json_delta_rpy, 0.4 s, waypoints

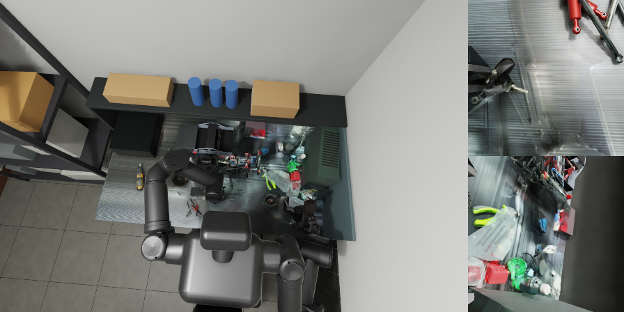R 257 -326 222, 79 23 -57, 26 -97 -3, 107. L 255 81 15, 1 0 -100, 100 -1 1, 13. Camera 65 -19 1357, 32 1 -95, 8 -100 2

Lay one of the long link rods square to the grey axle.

{"left": {"position": {"x": -1.5, "y": -1.2, "z": -1.6}, "rotation": {"roll": -0.2, "pitch": 0.4, "yaw": 0.5}, "grip": 0.34}}
